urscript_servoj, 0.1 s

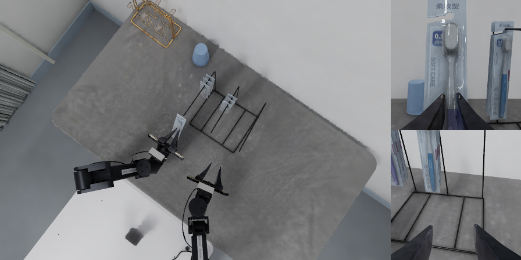R joints 38 80 36 29 26 6, 366 -107 188, 94 21 -27, 22 -98 1, 36. L joints -43 109 36 90 -42 12, 394 100 199, 98 2 18, 2 -100 -1, 9. Camera 365 -20 1214, 8 6 -100, 59 -81 -1
servoj([0.6699, 1.3894, 0.6211, 0.5003, 0.4536, 0.1086]) # right
rq_move(149) # right
servoj([-0.7428, 1.9096, 0.6349, 1.5638, -0.7412, 0.2056]) # left
rq_move(228) # left

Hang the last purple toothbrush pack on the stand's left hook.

rq_move(150) # right
servoj([-0.7213, 1.9184, 0.6630, 1.5276, -0.7297, 0.1992]) # left
rq_move(255) # left
